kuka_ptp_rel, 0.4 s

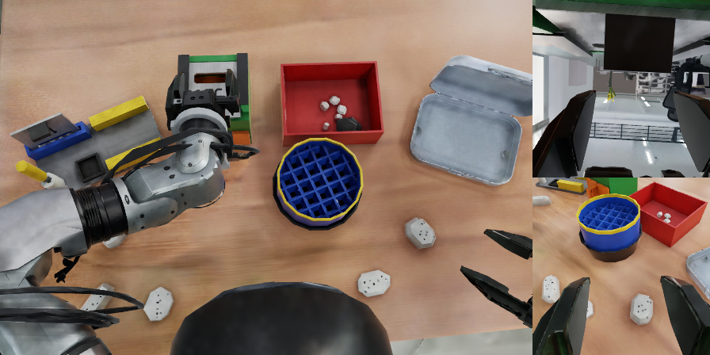R joints 45 -49 -44 -23 53 3 69, 147 -237 157, 59 70 -40, 73 -67 -9, 49. L joints -92 56 -96 -15 73 16 -60, 396 86 141, 90 0 -43, -2 100 -3, 57. Camera 113 16 689, 25 -1 -97, -4 -100 0

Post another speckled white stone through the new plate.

R: GRIP(50.4)
L: PTP_REL {A1 -6.28, A2 3.37, A3 2.22, A4 -4.97, A5 -12.61, A6 -9.41, A7 -4.00}
L: GRIP(57.1)
